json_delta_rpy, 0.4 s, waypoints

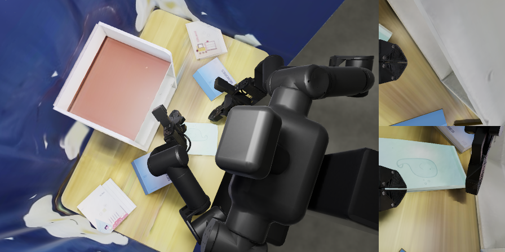R 181 -163 55, 41 50 -76, 23 -87 -44, 3. L 333 -113 55, 28 -55 -79, -61 -74 29, 2. Camera 169 116 1287, 7 -16 -98, -92 -39 0

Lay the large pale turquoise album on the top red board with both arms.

{"right": {"position": {"x": 1.5, "y": 11.6, "z": -24.9}, "rotation": {"roll": 0.0, "pitch": -0.1, "yaw": 0.1}}, "left": {"position": {"x": -2.7, "y": 26.5, "z": -28.5}, "rotation": {"roll": 0.4, "pitch": -0.1, "yaw": 1.6}}}
